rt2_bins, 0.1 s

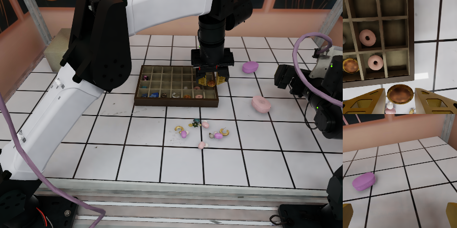R 362 -337 101, 97 -11 -23, -13 -98 -11, 93. L 342 -88 87, 12 -13 -98, -4 -99 12, 24. Camera -151 4 468, 69 3 -72, 3 -100 -1

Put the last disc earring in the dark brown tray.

0 128 128 128 128 128 128 0 128 128 125 128 128 123 194
